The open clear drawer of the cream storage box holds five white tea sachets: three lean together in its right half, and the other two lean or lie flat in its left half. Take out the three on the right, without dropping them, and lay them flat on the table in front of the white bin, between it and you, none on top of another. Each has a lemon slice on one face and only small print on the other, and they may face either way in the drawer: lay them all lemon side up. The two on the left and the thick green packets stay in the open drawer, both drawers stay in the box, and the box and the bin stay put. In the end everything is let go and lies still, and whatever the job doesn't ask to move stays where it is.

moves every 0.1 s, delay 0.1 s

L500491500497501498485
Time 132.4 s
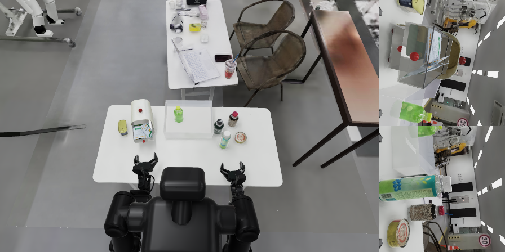C561 R565828372490503599599509510107e553789245 L435826385497501600598480503107e429791253

L501481499494502495485
L500462499490504492460e459486481
L499451499486505489464e445483485
L501442507487508490460
L497444514487508490460
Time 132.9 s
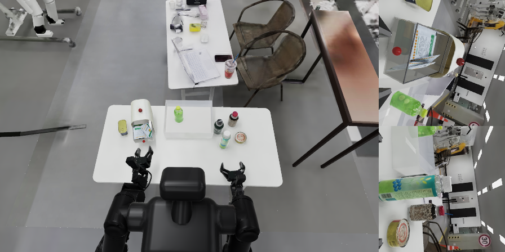C561 R565828372490503599599509510107e553789245 L436810386506525597593463504056e416787252

L487460532487507490460
L481478546488506490474
L481491541492503493488
L485499529495501495500
L493503514497501497500
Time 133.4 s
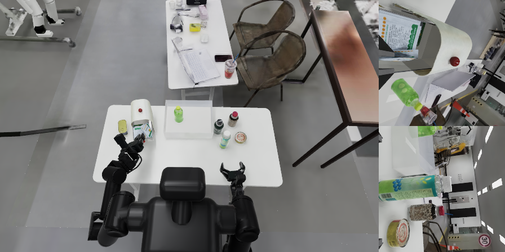C561 R565828372490503599599509510107e553789245 L431802401521543588586449505016e406787269

L496499506
hold
hold
hold
L500502507500499500500
L501505514
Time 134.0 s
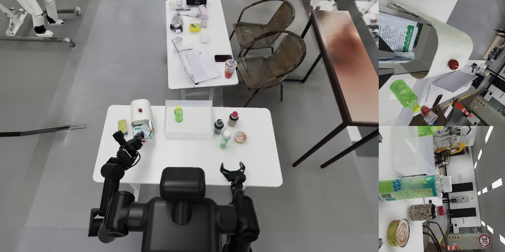C561 R565828372490503599599509510107e553789245 L430802403521543588586449505015e405787273

L504506518500499499500
L505505520
L504504518
L503503515
L502501508501499500484
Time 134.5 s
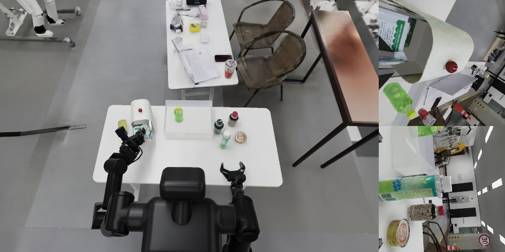C561 R565828372490503599599509510107e553789245 L431806412520543588585448506015e407788280

L502500502501499500484
L502500500500500500493
L502500500
L502500500
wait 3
L498492498503499500499
L495484496505497500499
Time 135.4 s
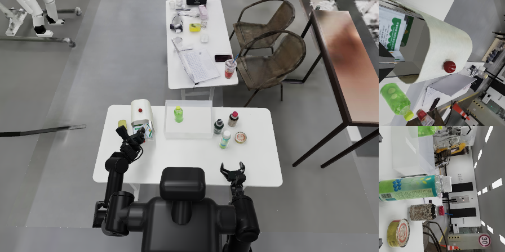C561 R565828372490503599599509510107e553789245 L431805413519542589586449506002e408788281

L490474491508495500499
L486468488510494501499
L485466482509494501499
L486465477508495500499
L487471478506496500499
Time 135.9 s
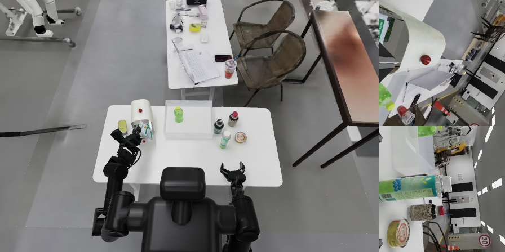C561 R565828372490503599599509510107e553789245 L426787406511527596585448505002e408789272

L488477480504496501499
L492488489502498501499
L496497497
L497500500
L497499500
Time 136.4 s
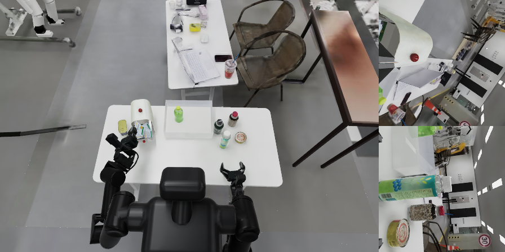C561 R565828372490503599599509510107e553789245 L424782401509524597585448505002e408788265

L497499500
L497500500
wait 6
L511504499500500498499
L522508498499500496499
L544517497497500491499
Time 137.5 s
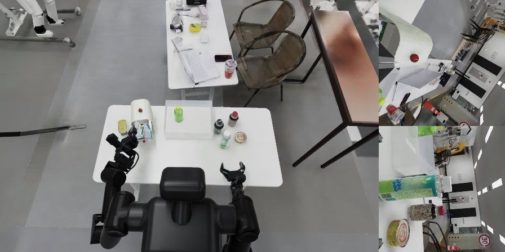C561 R565828372490503599599509510107e553789245 L426784401508524597584446506002e411789265

L558522496497500489499
L566527496496501487499e523507499
L565530496495501487499e517505501
L565533495496502488499
L564532496496501488499
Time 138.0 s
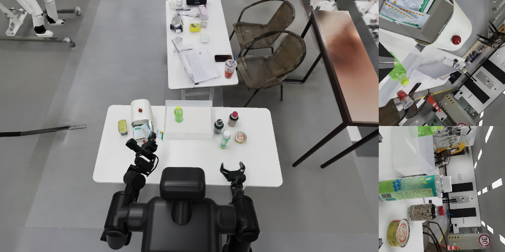C561 R565828372490503599599509510107e553789245 L456797398513528595572431511002e423792265

L563534496495501487499e526505505
L562533497496501487499e521503509
L562535497496502489499
L563534497496501488499
L561535498496500488499
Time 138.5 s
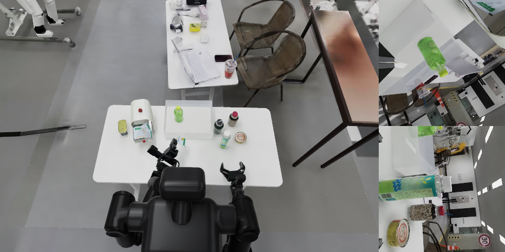C561 R565828372490503599599509510107e553789245 L483814396519532593558420515002e436794267

L561535498496501488499e510502530
L561534499496502489499e506501540
L561532501497502490499
L546527502498502493499
L533521502500502496499
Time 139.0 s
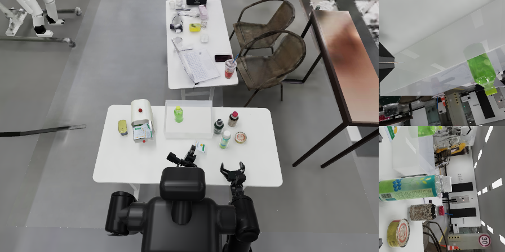C561 R565828372490503599599509510107e553789245 L513835394527535590538410523002e445794282

L517515502
L512508502
L506502502
L504498501
L502498500
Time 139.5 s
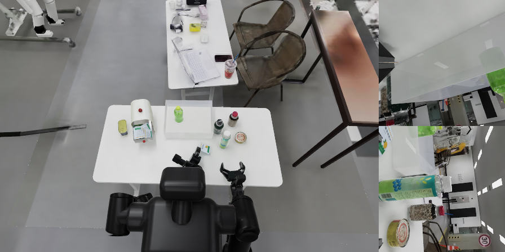C561 R565828372490503599599509510107e553789245 L517840395528534590537410523002e447793291

L502499500
L502499500
L502499500
hold
L501499500499500499514
L501500500499500499509
L500500500500501500505
hold
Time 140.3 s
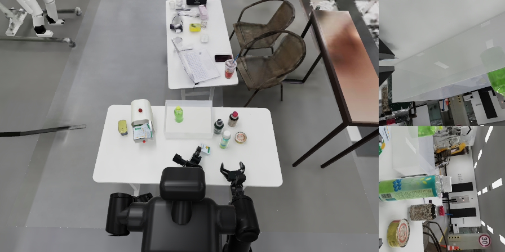C561 R565828372490503599599509510107e553789245 L518839395528534590536410523010e447793292

hold
hold
L499501500499500505513
L498502500497500511513
L488502497497500513509
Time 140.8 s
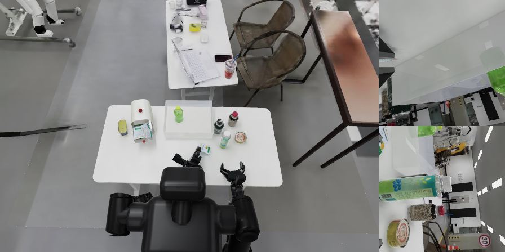C561 R565828372490503599599509510107e553789245 L517840395525539589543414525019e443793292

L478503495498500512500
L463497494499501510500e458499507
L454489493500502508500e444497505
L445475496502504512500
L442467496502505514500
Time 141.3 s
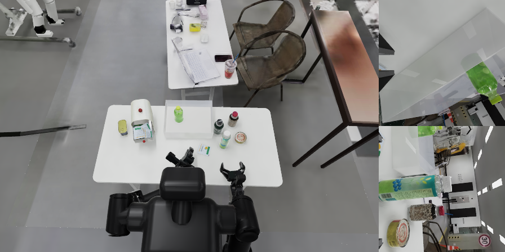C561 R565828372490503599599509510107e553789245 L498836392519545587560425526021e425790295

L439463497502506515500
L438464497502506516500
L438463498502505515495
L437464499502505515494e443462492
L436465501502505516494e447457490
